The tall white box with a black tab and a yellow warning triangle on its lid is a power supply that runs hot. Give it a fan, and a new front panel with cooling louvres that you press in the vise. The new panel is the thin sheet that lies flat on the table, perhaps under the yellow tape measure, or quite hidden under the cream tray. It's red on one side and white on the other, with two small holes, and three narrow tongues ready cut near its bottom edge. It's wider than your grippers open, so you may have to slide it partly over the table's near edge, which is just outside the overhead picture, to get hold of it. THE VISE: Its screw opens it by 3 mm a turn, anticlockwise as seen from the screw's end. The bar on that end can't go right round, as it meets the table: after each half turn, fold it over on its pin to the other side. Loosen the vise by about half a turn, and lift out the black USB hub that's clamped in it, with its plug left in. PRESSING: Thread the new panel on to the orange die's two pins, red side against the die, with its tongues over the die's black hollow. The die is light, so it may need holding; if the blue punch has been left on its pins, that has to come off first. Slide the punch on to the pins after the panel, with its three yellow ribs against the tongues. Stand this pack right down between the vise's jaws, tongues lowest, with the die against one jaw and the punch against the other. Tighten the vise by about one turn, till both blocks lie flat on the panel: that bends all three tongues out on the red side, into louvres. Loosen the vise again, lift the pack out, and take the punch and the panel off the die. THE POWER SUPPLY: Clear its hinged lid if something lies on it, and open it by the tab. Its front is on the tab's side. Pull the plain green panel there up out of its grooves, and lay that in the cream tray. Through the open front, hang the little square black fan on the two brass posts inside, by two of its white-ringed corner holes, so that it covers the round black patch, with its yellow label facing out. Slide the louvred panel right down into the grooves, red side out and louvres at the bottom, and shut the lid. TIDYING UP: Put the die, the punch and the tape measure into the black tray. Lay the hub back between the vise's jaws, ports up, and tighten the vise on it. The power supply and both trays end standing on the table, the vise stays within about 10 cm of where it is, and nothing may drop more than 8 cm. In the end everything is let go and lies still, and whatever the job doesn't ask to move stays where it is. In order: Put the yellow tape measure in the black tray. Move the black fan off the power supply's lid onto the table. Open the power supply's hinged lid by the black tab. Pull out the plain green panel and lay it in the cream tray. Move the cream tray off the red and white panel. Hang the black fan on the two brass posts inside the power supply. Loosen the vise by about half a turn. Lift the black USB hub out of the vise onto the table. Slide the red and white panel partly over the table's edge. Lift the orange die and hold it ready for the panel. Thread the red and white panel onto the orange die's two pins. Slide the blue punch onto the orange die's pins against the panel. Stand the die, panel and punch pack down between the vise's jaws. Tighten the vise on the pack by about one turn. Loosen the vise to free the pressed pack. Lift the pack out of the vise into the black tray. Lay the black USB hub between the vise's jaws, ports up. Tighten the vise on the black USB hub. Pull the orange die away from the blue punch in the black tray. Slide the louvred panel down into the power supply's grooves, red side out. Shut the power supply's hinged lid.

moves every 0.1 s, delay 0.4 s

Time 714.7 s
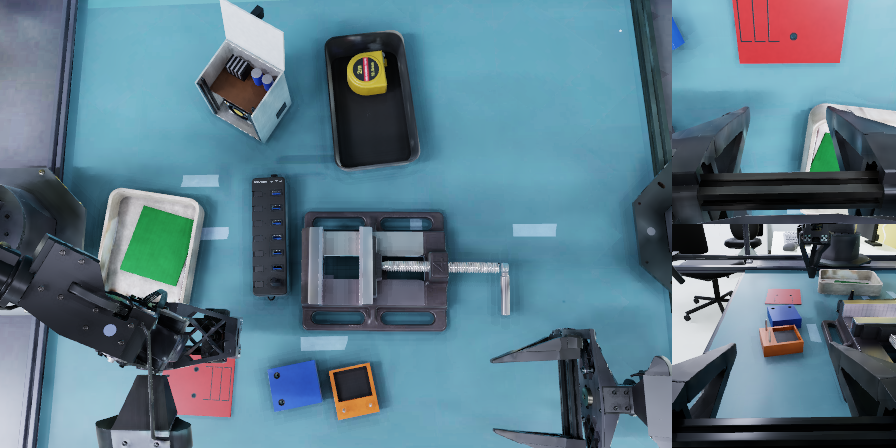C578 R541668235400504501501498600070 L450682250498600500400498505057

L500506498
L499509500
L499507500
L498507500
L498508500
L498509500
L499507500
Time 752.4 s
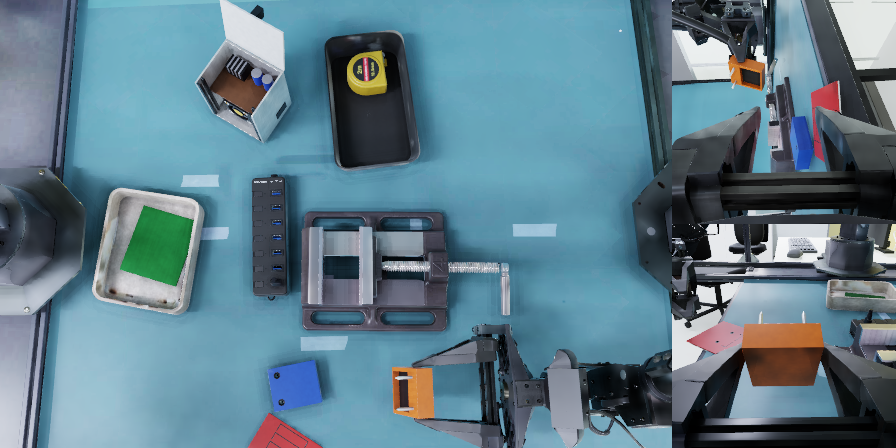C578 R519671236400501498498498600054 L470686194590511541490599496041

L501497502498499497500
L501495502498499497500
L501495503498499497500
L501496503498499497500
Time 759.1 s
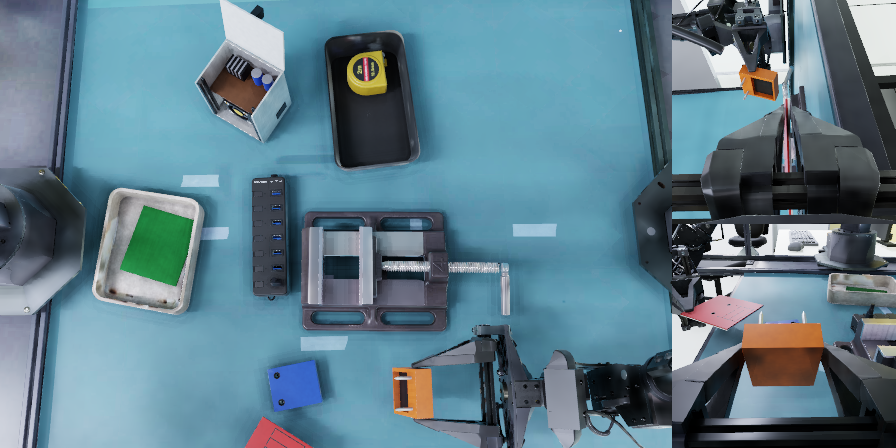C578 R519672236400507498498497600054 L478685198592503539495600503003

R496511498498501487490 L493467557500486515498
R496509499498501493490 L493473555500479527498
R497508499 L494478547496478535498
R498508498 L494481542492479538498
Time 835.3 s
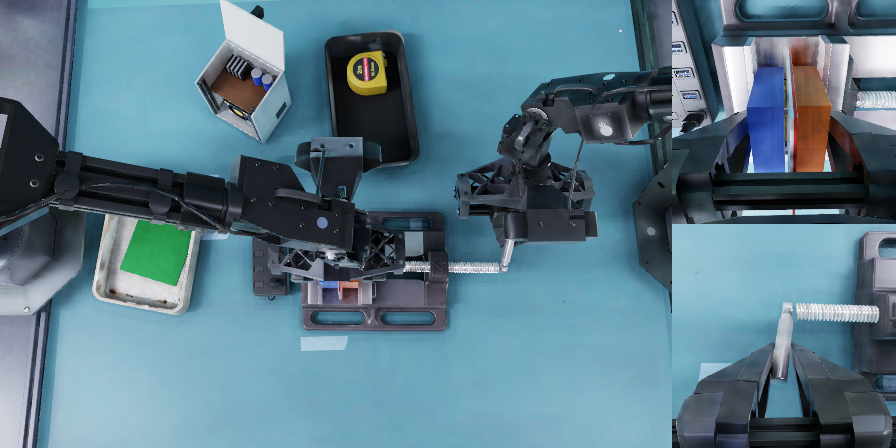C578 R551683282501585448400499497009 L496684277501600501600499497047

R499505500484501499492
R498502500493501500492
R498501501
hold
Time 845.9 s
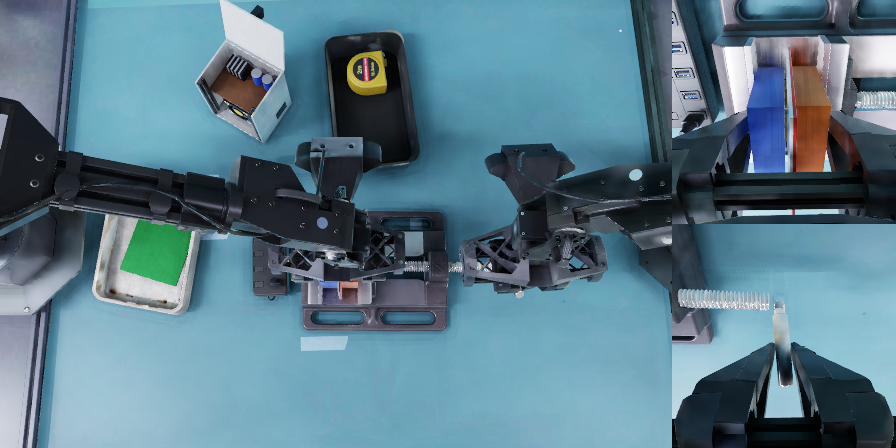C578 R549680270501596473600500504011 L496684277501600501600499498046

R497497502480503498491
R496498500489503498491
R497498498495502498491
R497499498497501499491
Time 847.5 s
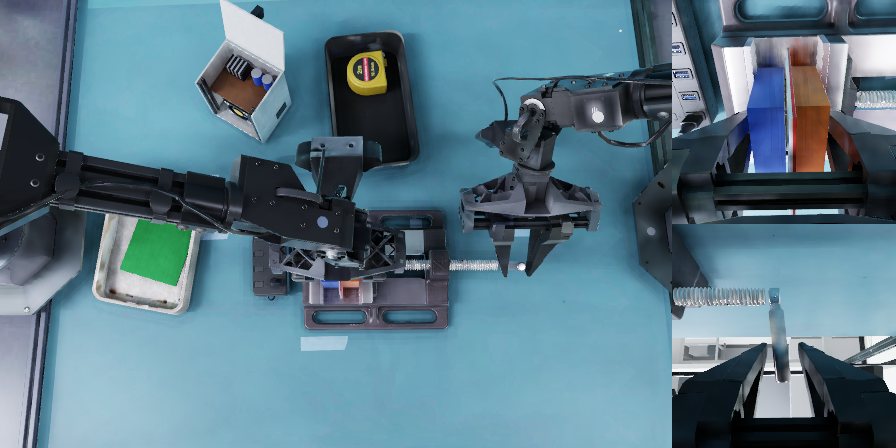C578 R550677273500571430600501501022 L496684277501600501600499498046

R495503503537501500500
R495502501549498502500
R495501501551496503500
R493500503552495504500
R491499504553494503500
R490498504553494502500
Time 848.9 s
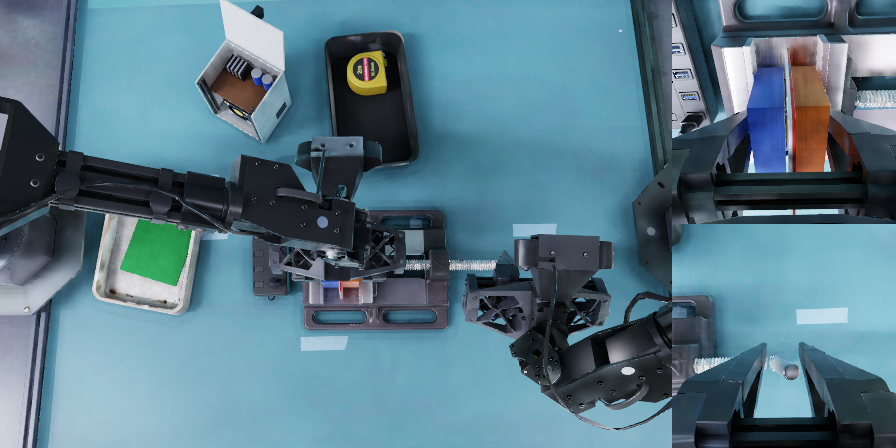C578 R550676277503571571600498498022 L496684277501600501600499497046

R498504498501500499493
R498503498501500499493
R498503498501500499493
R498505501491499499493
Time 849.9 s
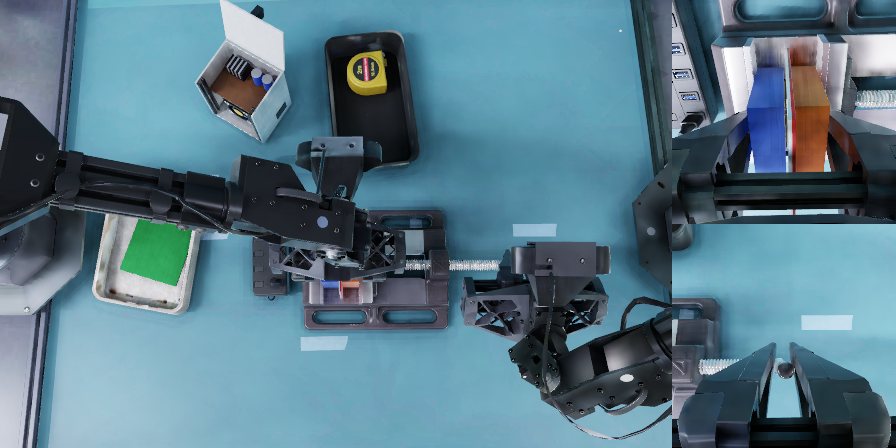C578 R549676278501574567600498501008 L496684277501600501600499497046

R499514507461502500493
R500516506461502499493
R499517504460503499493
R499518502461503499493
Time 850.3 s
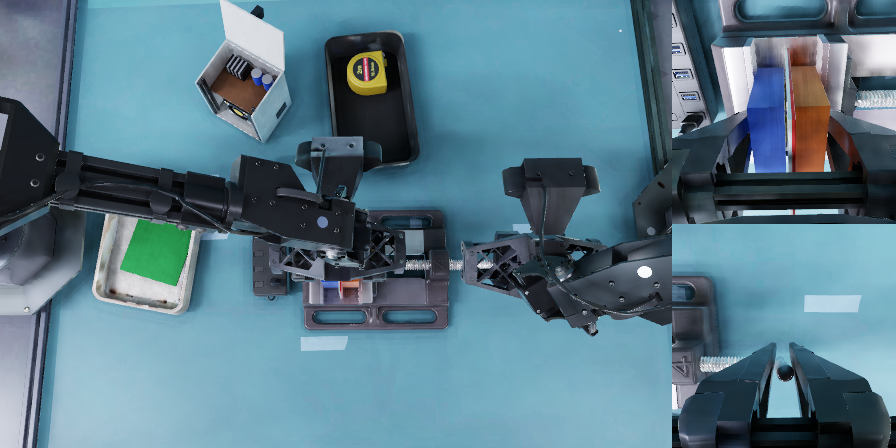C578 R549678282500595531600499502008 L496684277501600501600499497046

R500518500461504498493
R499517498464504498493
R500517497467503497493
R499516495470502497493
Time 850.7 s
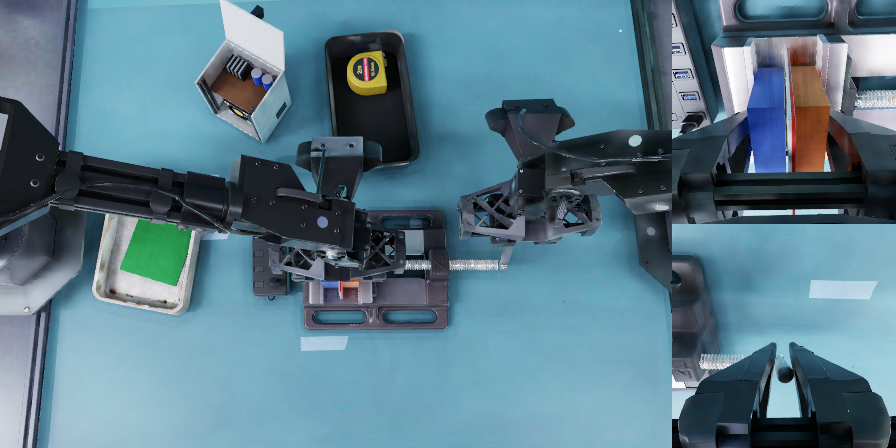C578 R549681285500599484600501504008 L496684277501600501600499497046

R499515494471501497493
R499512494481501498493
R499509494491500498493
R499506494497500498493
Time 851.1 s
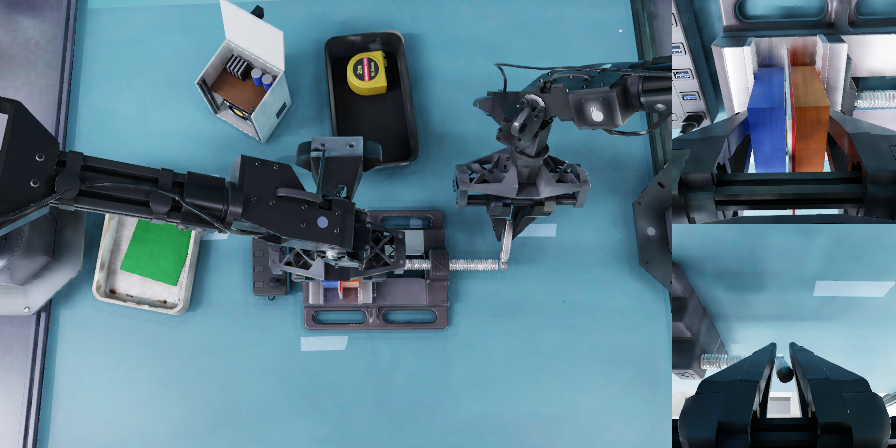C578 R549686286498583445600503501008 L496684277501600501600499497045

R499506494
R499506494
R499506494
R499506495
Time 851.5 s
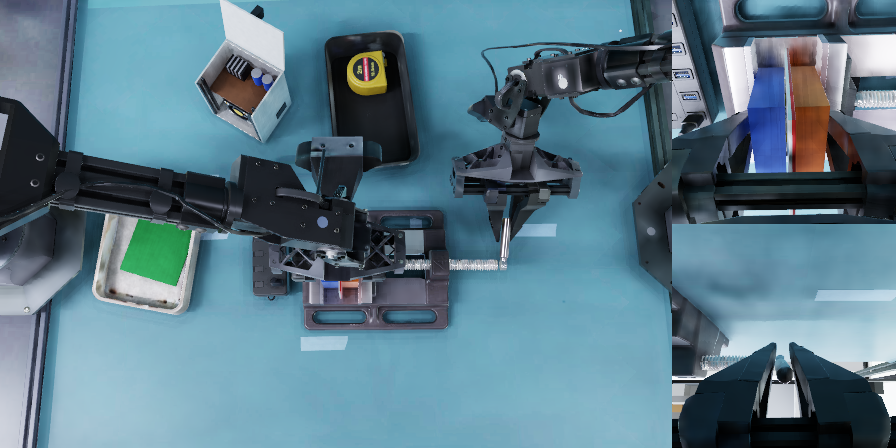C578 R549688286498571430600502499008 L496684277501600501600499497045

R499506494
R499506494499499499515
R499506495499499499515
R499506494498499499512
R499505496
R499505496
R498504497
R499504497
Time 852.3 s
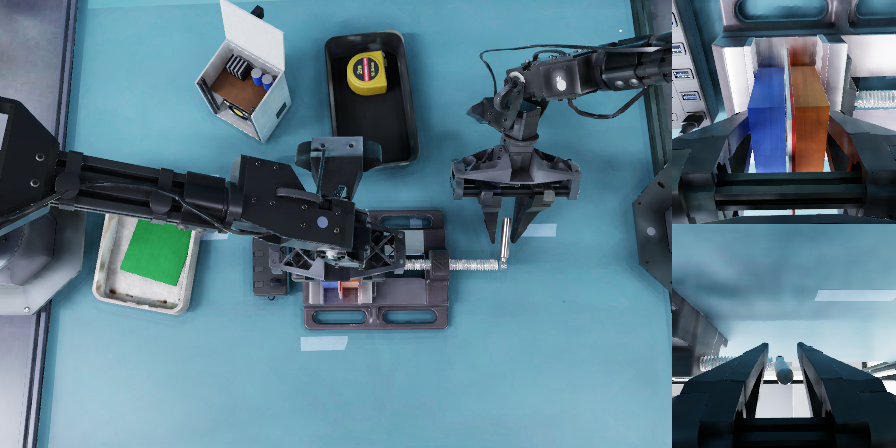C578 R549688286498571430600502500021 L496684277501600501600499497045

R498503498521500499500
R498502500542500499500
R496497500556498502500
R496495501559496503500
R496495503557495502500
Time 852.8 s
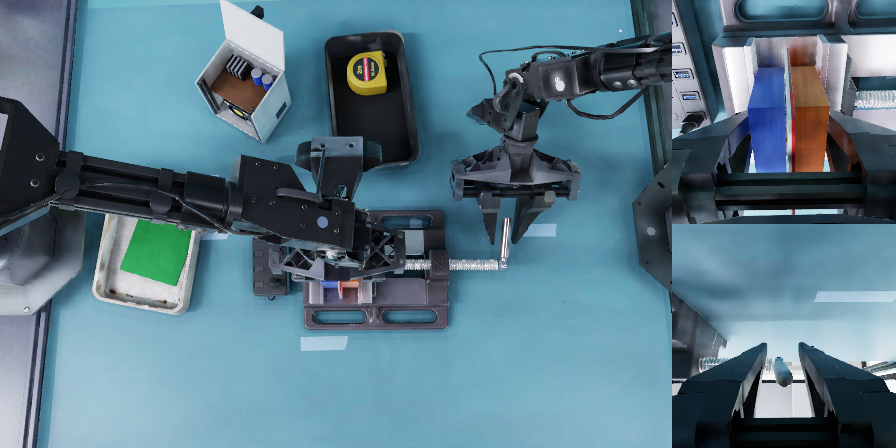C578 R550689286499573432600500499022 L496684277501600501600499498045

R495497503539493503500
R493496503541493502500
R494497504528497501500
R494499498515494500500
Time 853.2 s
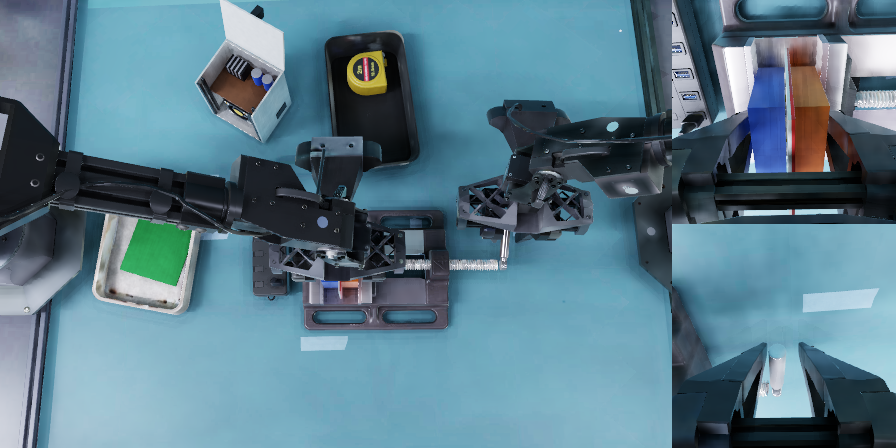C578 R551687286503599490600496495022 L496684277501600501600499498045

R495502499504497500478
R495503500502499500478
R496504499501499499490
R497504498500499499490
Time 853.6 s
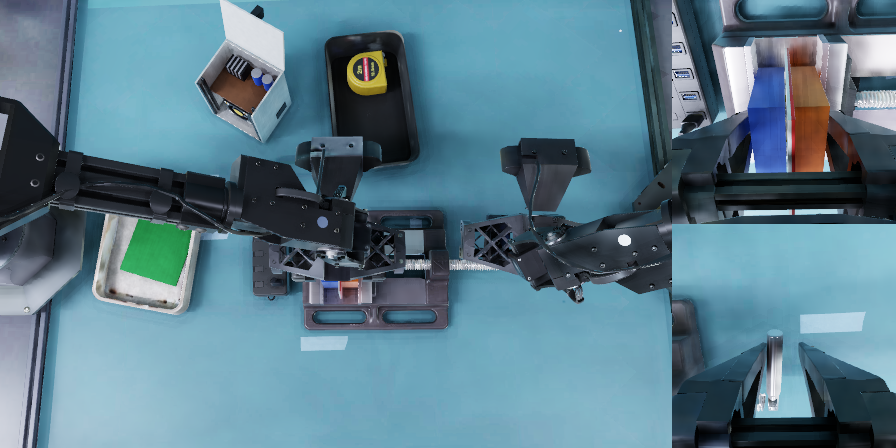C578 R551685287502595532600499498022 L496684277501600501600499498045

R498504498500499499491
R498509498489499499491
R498513498477499499491
R500517496469500499491
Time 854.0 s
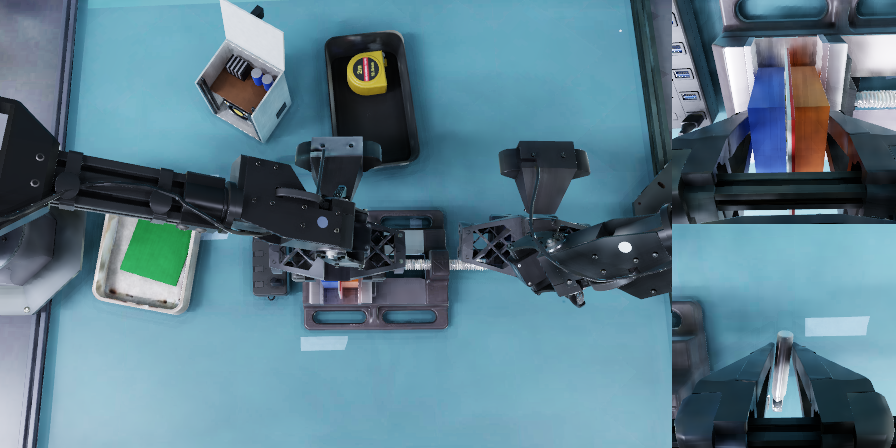C578 R550685287500594534600500499010 L496684277501600501600499498045

R500517495467501499492
R499517493467501499492
R499517491466501499492
R500513492478501499492
R500509494489501499492
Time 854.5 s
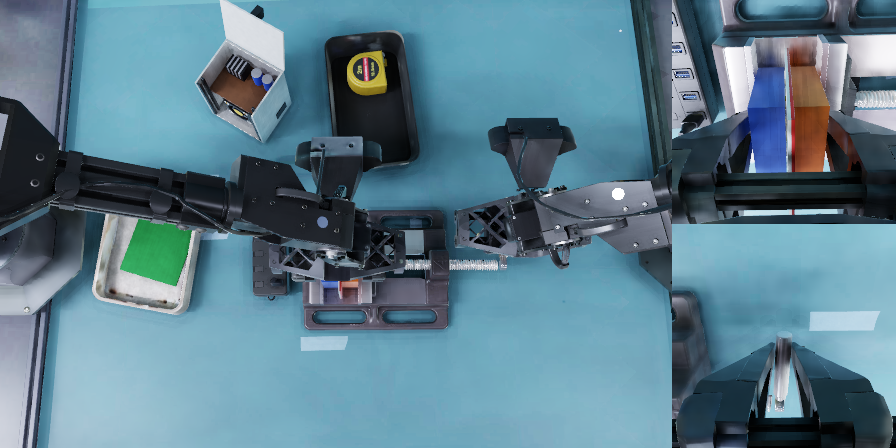C578 R549688287500600508600500501010 L496684277501600501600499498045

R500506495497501499492
R500506496
R500506496
R500506496
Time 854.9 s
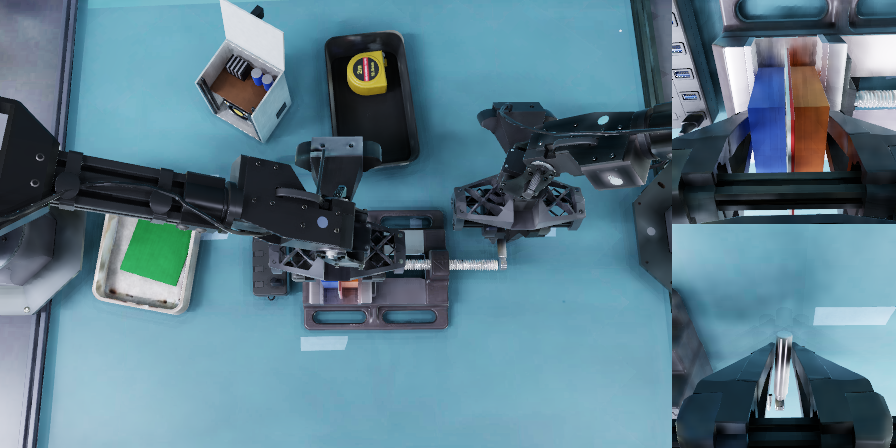C578 R549691286499597475600501500010 L496684277501600501600499498045

R500505496
R500505496
R500509492486499499492
R500514489473499499492
R499511490478499499492
R500508492488499499492
R500506494496499498492
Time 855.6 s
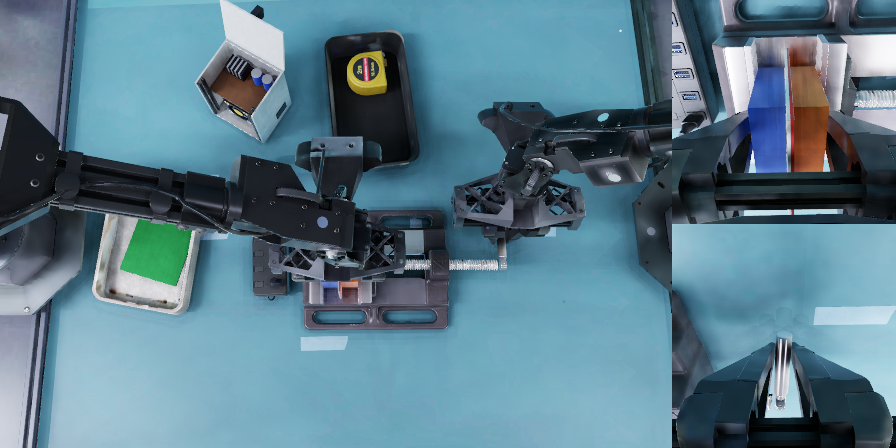C578 R549692286499596472600501499010 L496684277501600501600499498045

R500505495
R500505495
R499505495
R499505495
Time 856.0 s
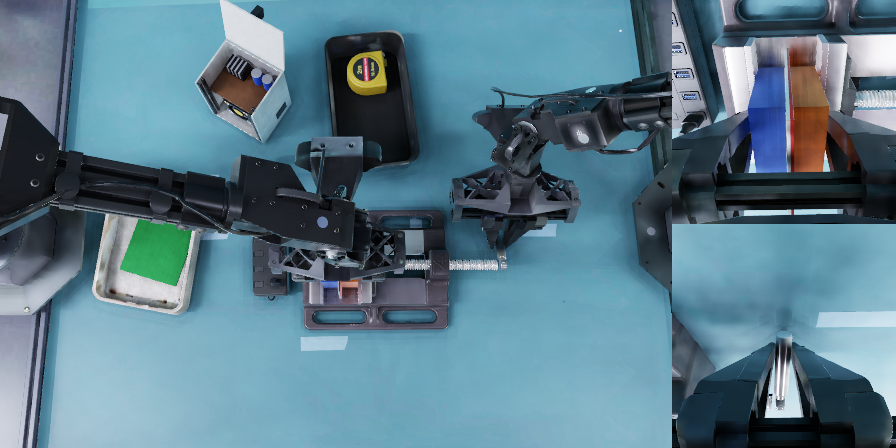C578 R549694285498589454600502499010 L496684277501600501600499498045

R499505494
R499505494
R500505495
R500505495499499499514
R500505495499499499514
R500505494499498499511
R499505496
R499505496
R499505497
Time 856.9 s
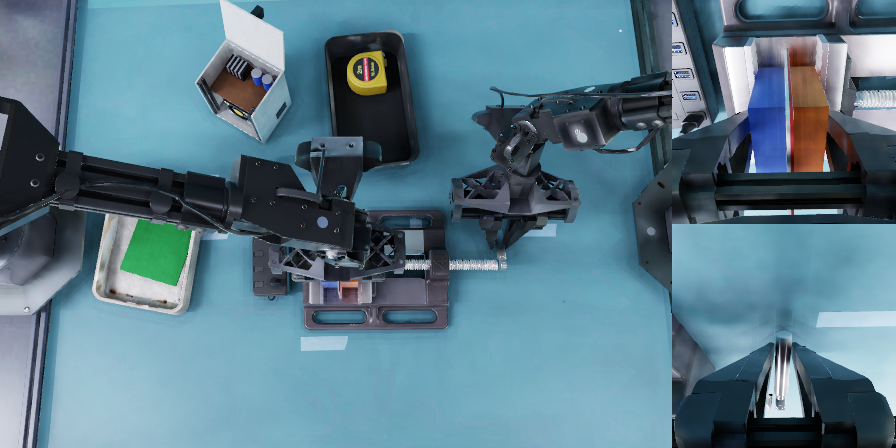C578 R549694285498588453600501499016 L496684277501600501600499498045

R499505497
R499502496480499499500
R499500496461499499500
R496499501468503499500
R494500502484505500500
R495502497496501500478
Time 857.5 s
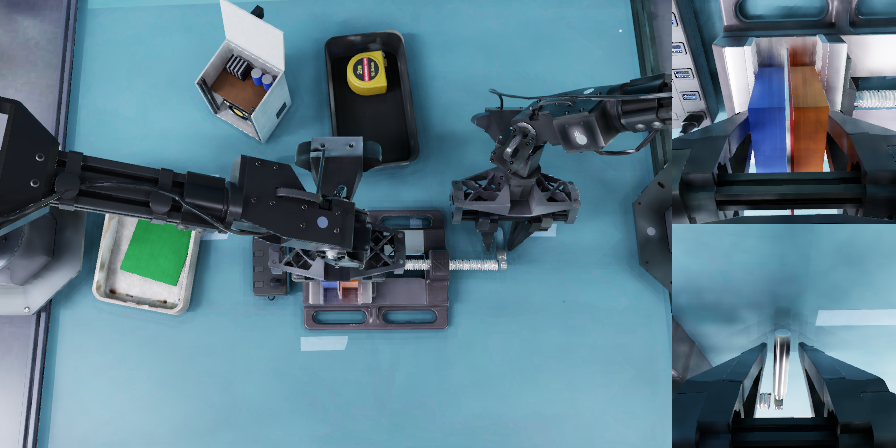C578 R550694283500587450600501501022 L496684277501600501600499498045

R495503498498500500478
R497503498499500500490
R498503498499500500491
R499503498499499500491
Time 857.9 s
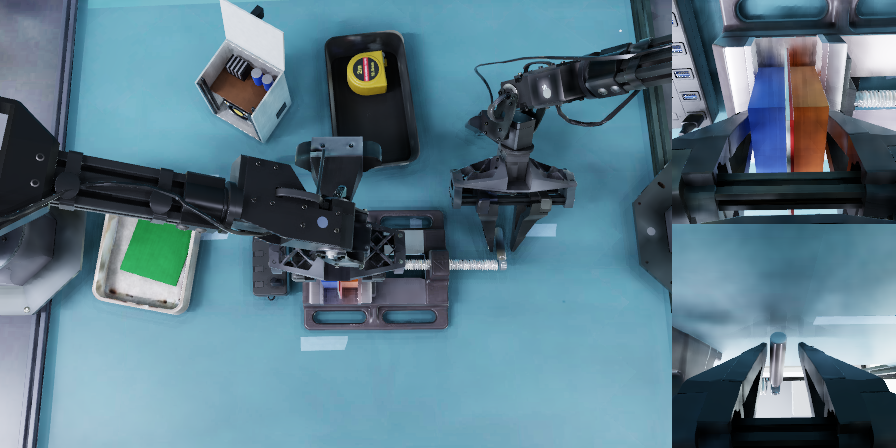C578 R550693284499568427600501500017 L496684277501600501600499498045

R499500501509500500491
R499497502519499500492
R499494504528499500492
R499492504532498501492
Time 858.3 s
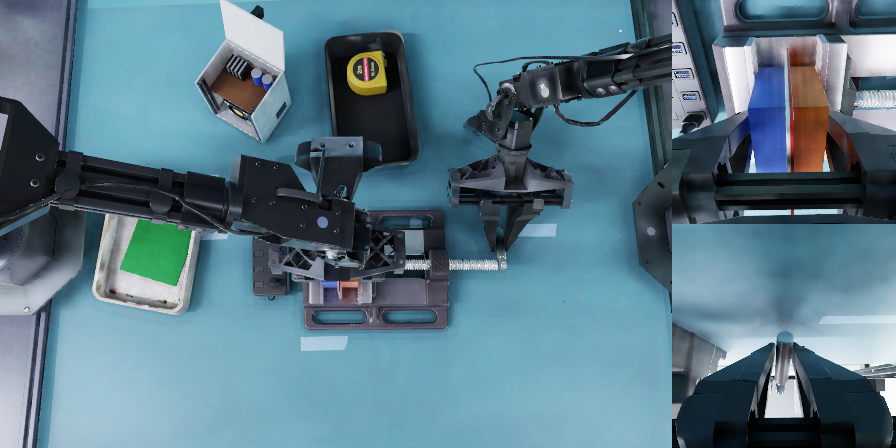C578 R549693284498568427600501499010 L496684277501600501600499498045

R500491504535498501492
R499489503537497501492
R499488502539497501492
R499487501539496501492
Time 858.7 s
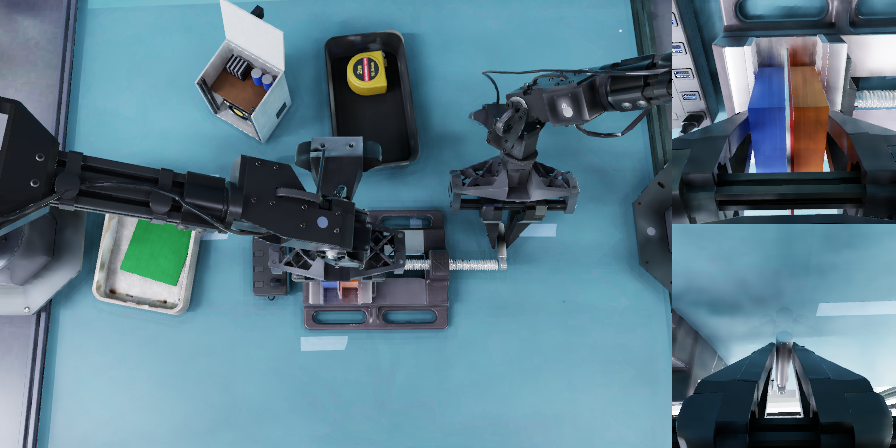C578 R549691285499583445600499498010 L496684277501600501600499498045

R499487499540494501492
R498487497540494500492
R499488496539494498492
R498488495537494497492
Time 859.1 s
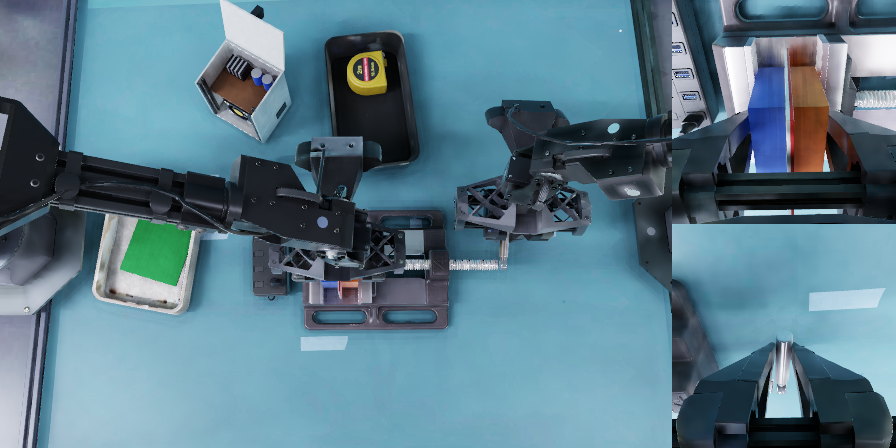C578 R549686286501599488600499495010 L496684277501600501600499498045

R498490494534495497492
R499491493532496497492
R499492493530497498492
R500492492529498497492
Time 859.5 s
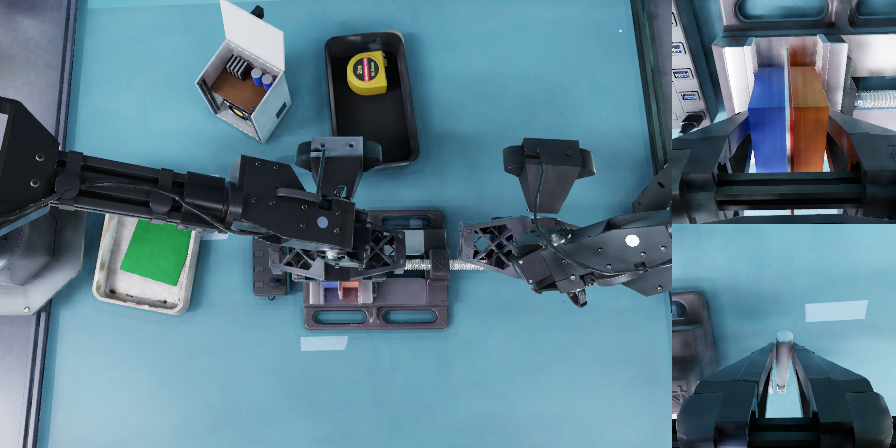C578 R549682285501594534600501496010 L496684277501600501600499498045

R500493492529498497492
R500493491529499498492
R500495493520499498492
R500497496511499498492
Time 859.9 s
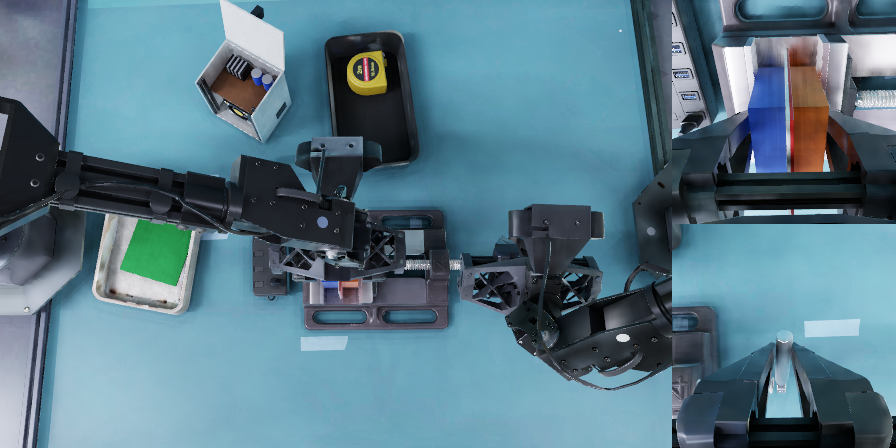C578 R549679282501575566600500498010 L496684277501600501600499498045

R499498498504499499492
R500498498503499499492
R500498498503499498492
R500498499503499499492
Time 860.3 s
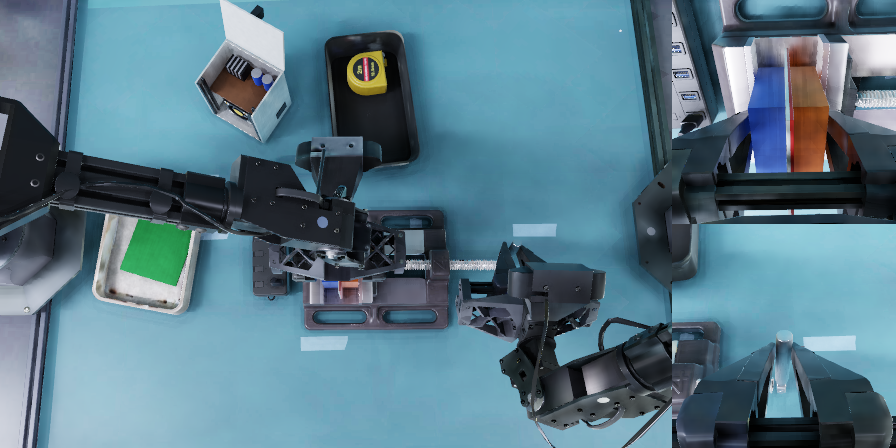C578 R549677280501556583600500499010 L496684277501600501600499498045

R500499498503499499492
R500498499503499498492
R500499498503499498492
R500499498503499499514
R500498498503499499514
R500499498502499499511
R499501497
R498502496
R498502496
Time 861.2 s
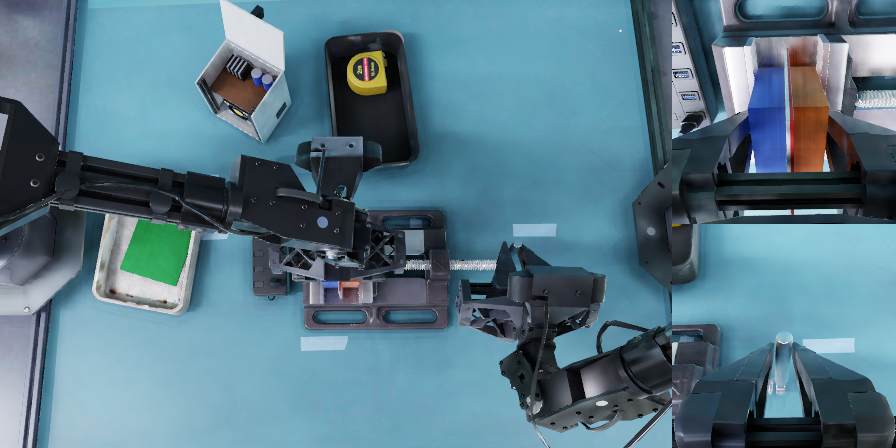C578 R549676280502554584600499498016 L496684277501600501600499498045

R498502497
R499504496479498499500
R499505495458498499500
R498504496444501500500
R498504497441502501500
R498504495440502502500
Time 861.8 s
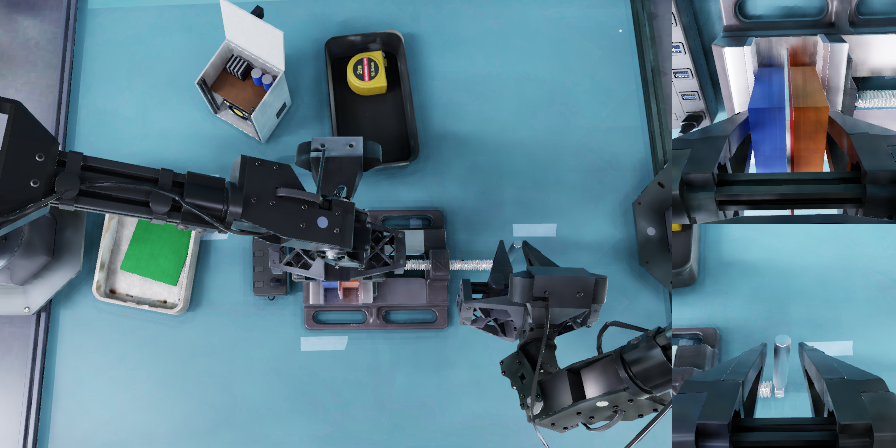C578 R550676280502556583600498499022 L496684277501600501600499498045

R498503493440503502500
R497501492440504502500
R496500492440505501500
R495499492439506500500
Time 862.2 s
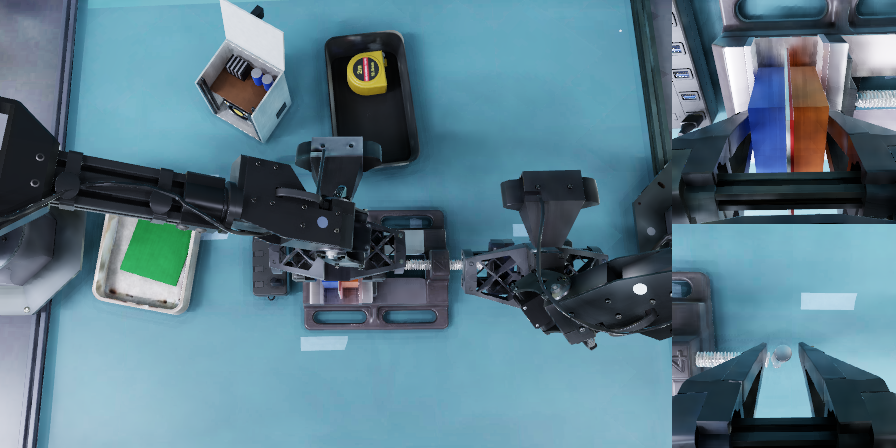C578 R550678280502595532600496503022 L496684277501600501600499498045

R494499492438506498500
R494500494459505499500
R492499496481504500500
R493500497494501500478
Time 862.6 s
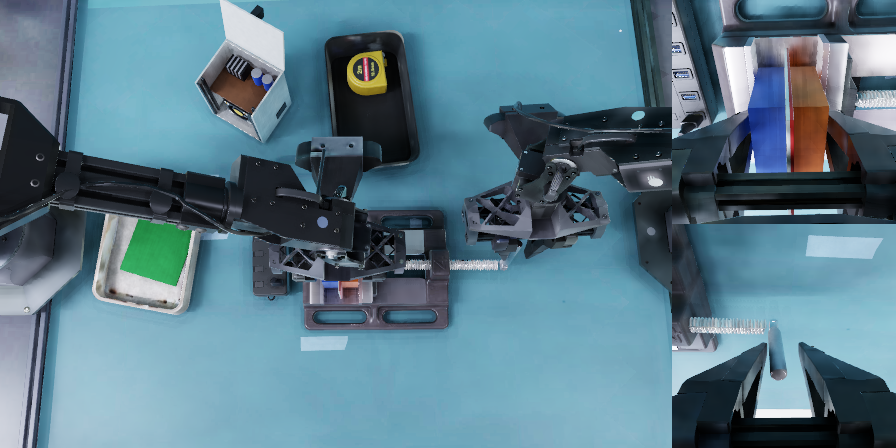C578 R550678279502592460600500505022 L496684277501600501600499498045

R493501498497501500478
R495502499498500500490
R497503499499500499492
R497503499499500500492
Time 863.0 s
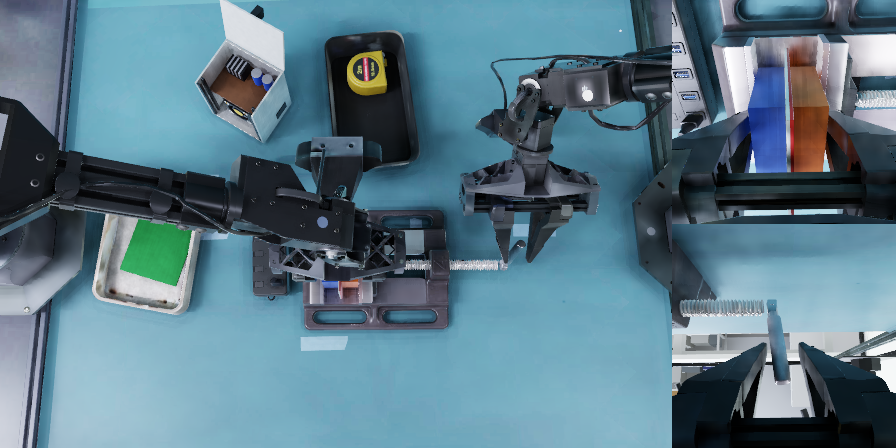C578 R551678277500567426600501500017 L496684277501600501600499498045

R496503499499500500492
R496502496508501500492
R497502494517500500492
R497502491524500500492
R497503490527499500492
R497504489531499501492
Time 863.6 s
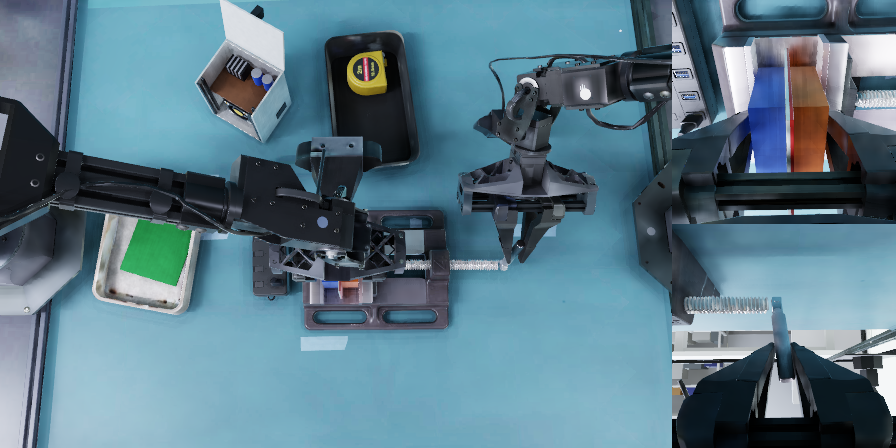C578 R550678277499567426600501500010 L496684277501600501600499498045

R497504488534499501492
R498506489536498501492
R498507489536497501492
R498508490537496501492
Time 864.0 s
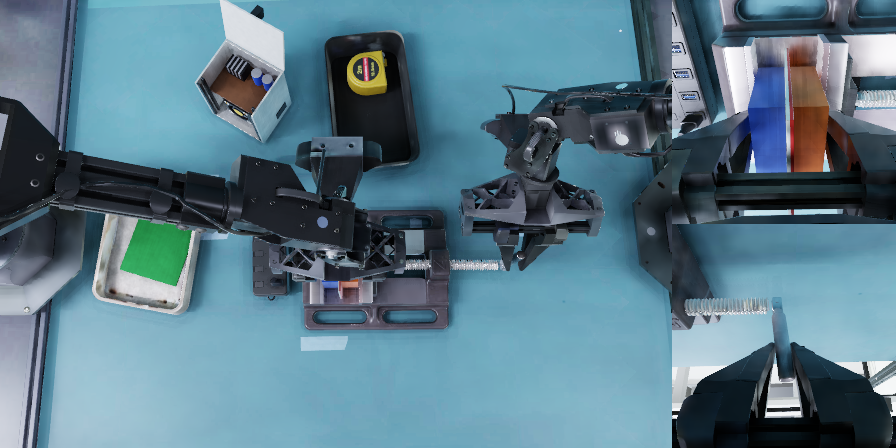C578 R550677275500586448600499499010 L496684277501600501600499498045

R498509491537496500492
R498510491537496499492
R498511491537497499492
R498511493535497499492
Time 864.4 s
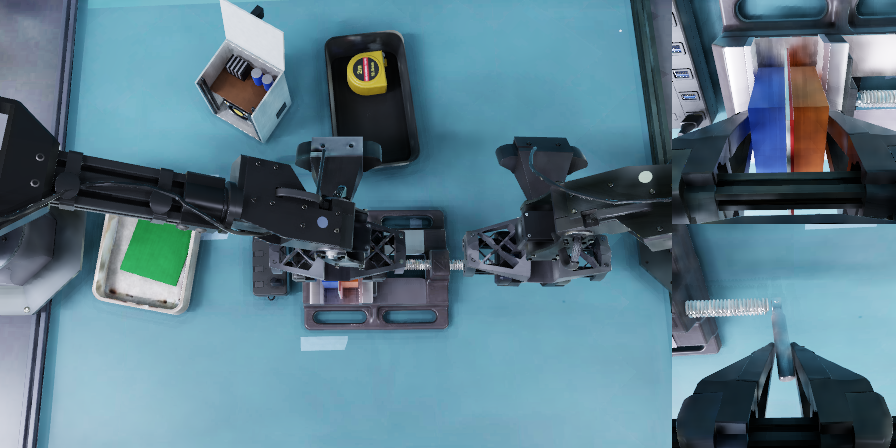C578 R550678271500599490600499497010 L496684277501600501600499498045

R498511494533497498492
R498510495530498498492
R498510496528498498492
R498510497526498498492
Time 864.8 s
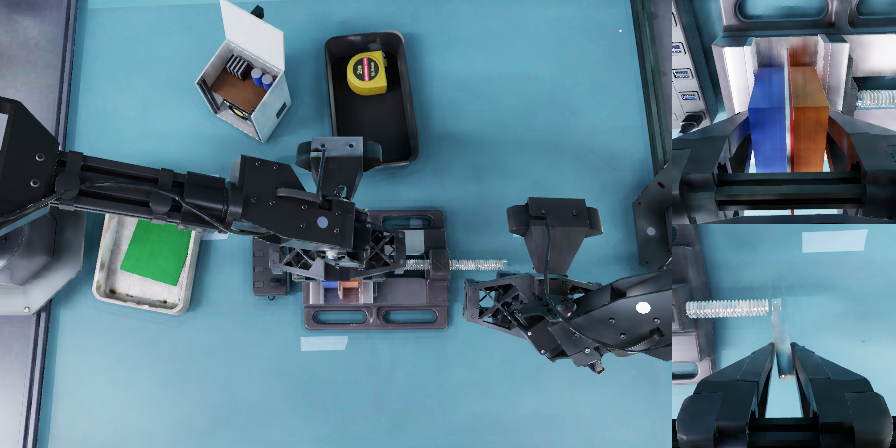C578 R550681268501594533600500498010 L496684277501600501600499498045

R498510498526498499492
R498510499527499499492
R498510499527499499492
R498507499518499499492
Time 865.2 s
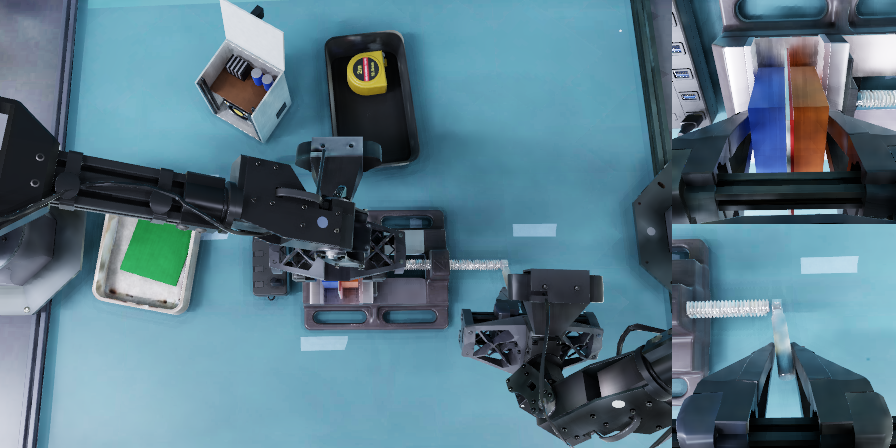C578 R550683267502577564600499498010 L496684277501600501600499498045

R498505499509499499492
R498503499503499499492
R499503499
R499502500
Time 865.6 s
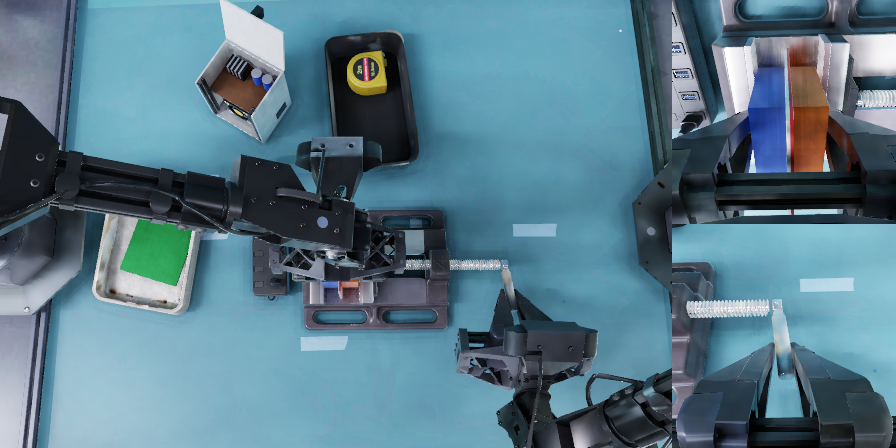C578 R550686266502554584600499498010 L496684277501600501600499498045

R498502499
R498503499
R498503499
R498503500
R498503499
R498503499
R498502499
R498503499
R498502499
R498503499
R498502499
R498502499
R498502500
R498503499
R498502499
R498503499
R498502499
R498502499
R498502499
R498503500
R498502499501499500514
R498502499501499500508
R499502499501499500505
R500503499
R500503499
